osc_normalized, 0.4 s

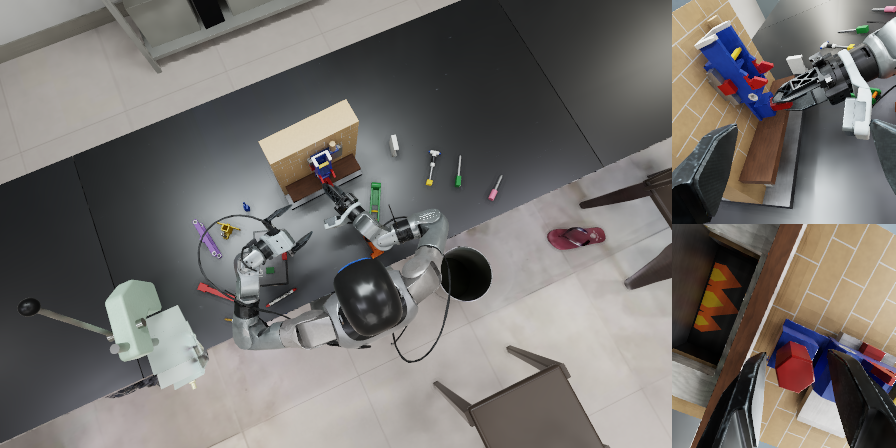R 349 -47 118, 94 31 -10, -4 42 91, 37. L 270 69 196, 32 -92 -21, -89 -21 -41, 81. Camera 17 69 1189, 20 -8 -98, -41 -91 -1

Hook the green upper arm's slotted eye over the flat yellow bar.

[-0.210, -0.017, -0.014, -0.076, 0.123, 0.015, 0.08, 0.000, 0.000, 0.000, 0.000, 0.000, 0.000, -0.99]
